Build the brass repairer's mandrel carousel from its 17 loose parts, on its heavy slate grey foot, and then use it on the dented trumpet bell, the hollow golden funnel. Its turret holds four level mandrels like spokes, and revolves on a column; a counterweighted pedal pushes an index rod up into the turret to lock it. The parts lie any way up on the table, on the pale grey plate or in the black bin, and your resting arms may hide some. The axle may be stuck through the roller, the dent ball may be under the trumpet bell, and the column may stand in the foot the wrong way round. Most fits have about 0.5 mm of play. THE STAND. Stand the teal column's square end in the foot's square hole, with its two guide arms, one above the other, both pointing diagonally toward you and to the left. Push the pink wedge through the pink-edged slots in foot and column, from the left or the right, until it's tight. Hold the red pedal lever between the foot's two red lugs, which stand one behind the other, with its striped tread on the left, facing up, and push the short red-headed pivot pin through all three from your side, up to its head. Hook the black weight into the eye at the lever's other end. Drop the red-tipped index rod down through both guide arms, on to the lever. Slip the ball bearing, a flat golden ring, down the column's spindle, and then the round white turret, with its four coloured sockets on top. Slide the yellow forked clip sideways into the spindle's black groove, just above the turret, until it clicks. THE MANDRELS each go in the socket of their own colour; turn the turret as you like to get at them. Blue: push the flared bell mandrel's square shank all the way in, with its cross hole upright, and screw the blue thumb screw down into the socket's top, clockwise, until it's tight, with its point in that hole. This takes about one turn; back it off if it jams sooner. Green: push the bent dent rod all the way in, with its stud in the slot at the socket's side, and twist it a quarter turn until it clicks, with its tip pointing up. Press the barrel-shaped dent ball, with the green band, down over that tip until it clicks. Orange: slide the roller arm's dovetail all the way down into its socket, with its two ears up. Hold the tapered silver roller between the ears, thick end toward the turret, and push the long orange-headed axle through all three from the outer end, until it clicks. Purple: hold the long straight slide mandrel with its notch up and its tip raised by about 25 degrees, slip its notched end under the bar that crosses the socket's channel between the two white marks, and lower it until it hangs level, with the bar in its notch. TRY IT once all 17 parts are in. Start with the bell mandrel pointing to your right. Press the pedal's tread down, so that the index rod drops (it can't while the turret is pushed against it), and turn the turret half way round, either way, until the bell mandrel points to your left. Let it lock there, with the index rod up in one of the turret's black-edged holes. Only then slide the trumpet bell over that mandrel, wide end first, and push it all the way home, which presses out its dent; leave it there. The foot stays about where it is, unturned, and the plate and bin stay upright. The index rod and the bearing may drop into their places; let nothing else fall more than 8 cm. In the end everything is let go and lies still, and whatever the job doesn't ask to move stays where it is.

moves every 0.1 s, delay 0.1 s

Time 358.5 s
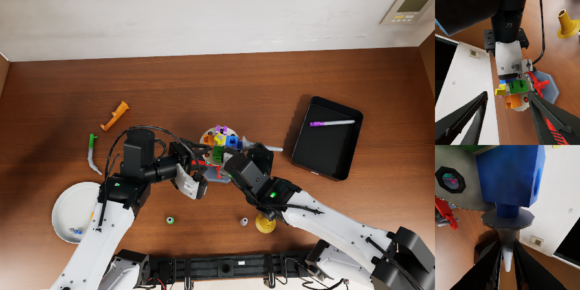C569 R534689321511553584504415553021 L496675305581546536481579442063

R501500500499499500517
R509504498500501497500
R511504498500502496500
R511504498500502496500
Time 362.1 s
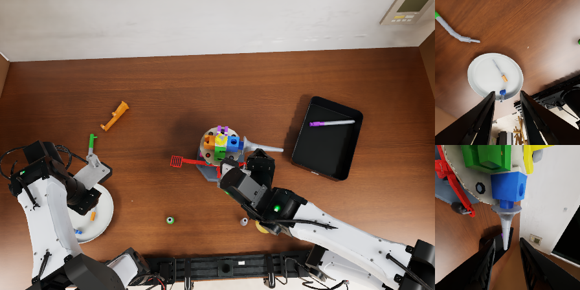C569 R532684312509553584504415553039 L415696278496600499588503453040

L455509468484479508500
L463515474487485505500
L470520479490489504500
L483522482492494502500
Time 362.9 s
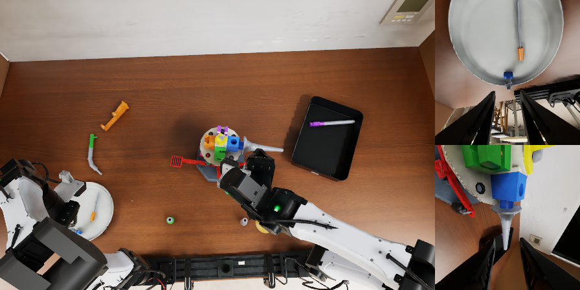C569 R532684312509553584504415553039 L400706266495597478598500478040

L502506492497500499500
L503506492496501499500
L503505492496501499500
L502504494
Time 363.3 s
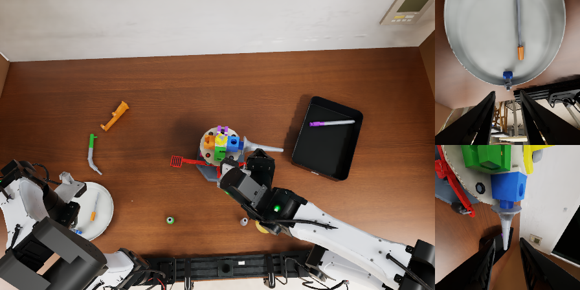C569 R532684312509553584504415553039 L401706265495597477598500478040

L501502496
L501501497
L500500499
hold
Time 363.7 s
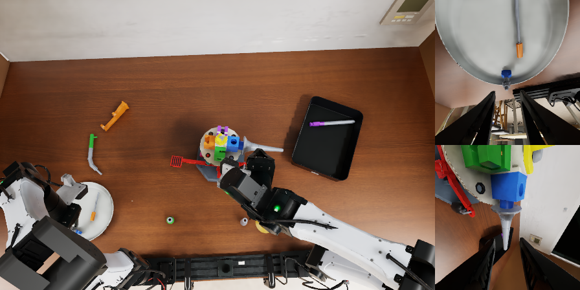C569 R532684312509553584504415553039 L401707264495597475598499478040

hold
L499511497500499500500
L498519495
L500520494
L500517495499499500500
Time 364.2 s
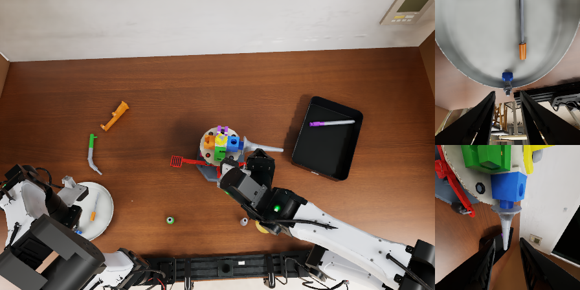C569 R532684312509553584504415553039 L400711263495597475598500479040

L499514497
L499512496
L500510496
L499506498
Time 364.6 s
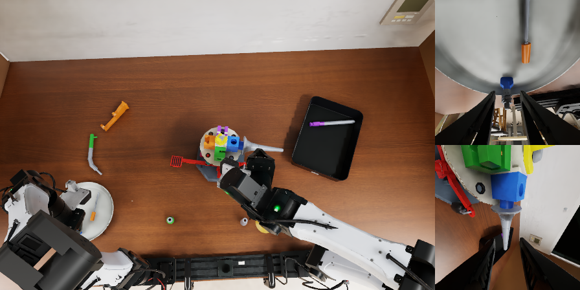C569 R532684312509553584504415553039 L400716262495597474598500480040

L499506499
L499507499
L499508498
L500508498499499500500
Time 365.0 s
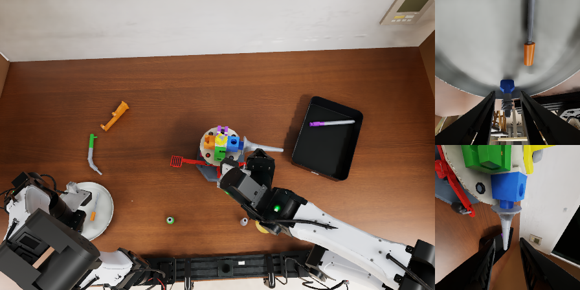C569 R532684312509553584504415553039 L400718261495596474598500480040

L499505499
L500502499
hold
hold
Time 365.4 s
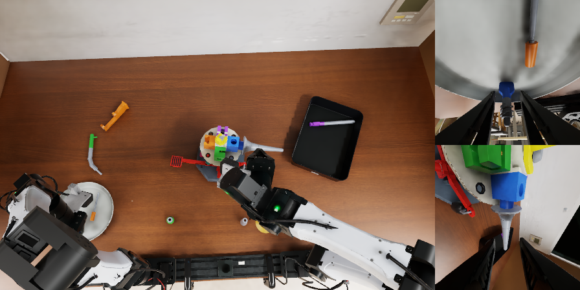C569 R532684312509553584504415553039 L400720261495596473598499480040

hold
L499500501501499501460
L499500501501500501460
L500500500500500500485
L501502500500500500485
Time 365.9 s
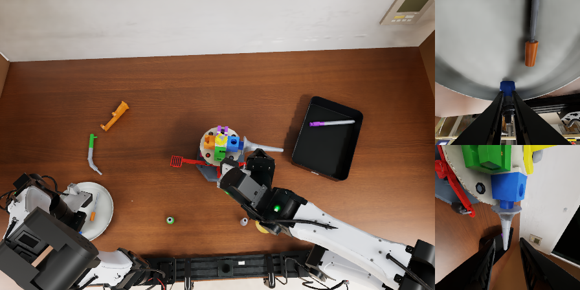C569 R532684312509553584504416553039 L400720261494596473598500480015

L501502501501499500485
L501502501
L501502501
L501502501
L501502501
L501502501
L501502501
L501502501
L501502501
L501502501
L501502501
L501502501
L501502501
L501502501
R514503488493504506507 L508484496499498496490
R528506477485507511507 L516467492497497493490
R530497475482513522500 L513448507506494498490
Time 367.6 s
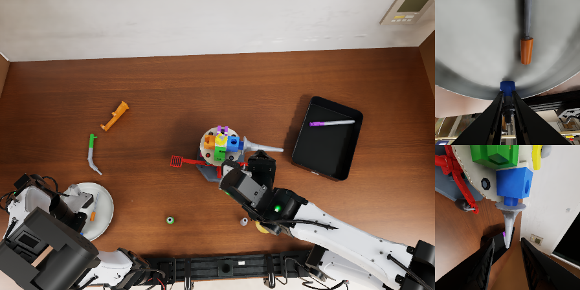C569 R535685310510558581502419558044 L403718258500595469598494480015

R522488480483518532500 L500436530519491509490
R509484486482521536500 L507435549531488513490
R501484486480522537500 L521438559537487511490
R490483488477522536500 L537444565542487505490
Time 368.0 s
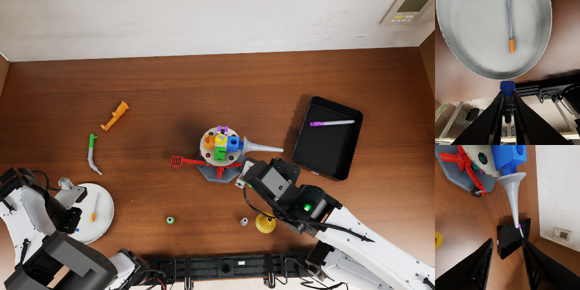C569 R544681303506574567531435569046 L406701263496598482599502487015

R483481489476521536500 L545446566545488500490
R476479493475521536500 L552447565546490494490
R472478493473520535500 L555447565547493490490
R467475496472519535500 L561448559545496484490
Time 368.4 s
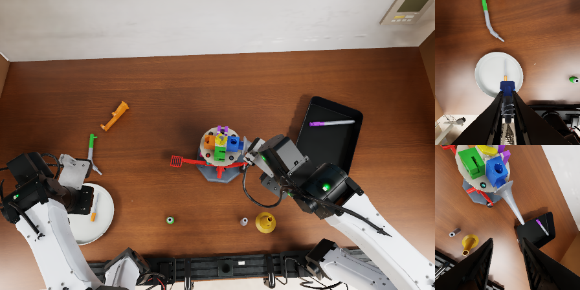C569 R540674302492588548563467571046 L418686282489596526599512497015

R464473497471519535500 L565451552542500479490
R461470500471518535500 L570453544538505474490
R460467502470517534500 L571452538535508472490
R460464504469516534500 L573450531532513471490
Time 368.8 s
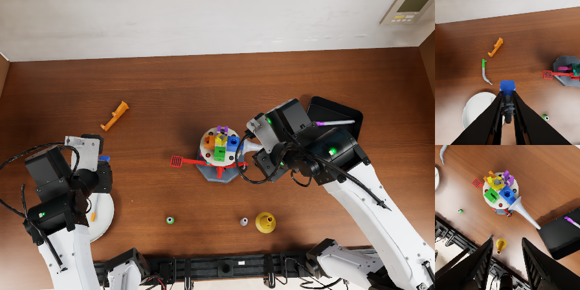C569 R530665303471592527579508560046 L435671301501573568600501497015

R460462506468515534500 L574449524530516470490
R460459508468514534500 L573452515526519470490
R461456510467513535500 L572455507522521471490
R463454512467511534500 L566463500517521474490
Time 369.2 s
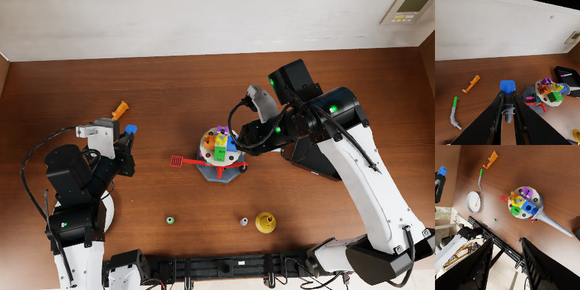C569 R518653307446584508578547540046 L456654312528539588596483477015

R465453514467510534500 L560469496513521477490
R468454518470507533500 L549477493509519481490
R472455519472505532500 L542481492507517484490
R475465520477504527500 L534486493505514487490
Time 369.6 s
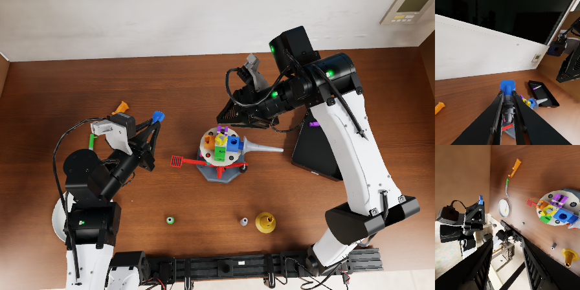C569 R506640314422563495561577517046 L472644314550513586585472455015

R478475521481502522500 L530489494504513489490
R481487511485501514500 L525495495501511492490
R483498502488500508500 L523500496499510494490
R486504493489500504500 L517501495499507496490
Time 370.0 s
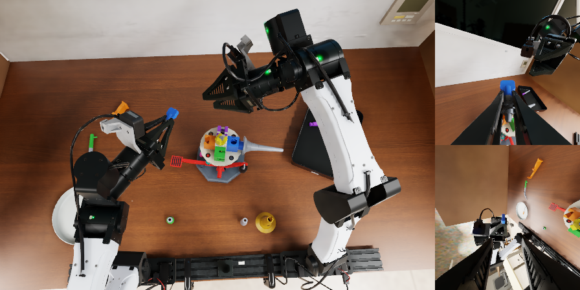C569 R498634322411545491545589506046 L480641314559503581577467445015

R487511485488498501500 L512499495499505497490
R492505483490498501500 L508497494500504498490
R498496486494499502500 L506495495501503499490
R503492488497500502500 L506495495501503499490
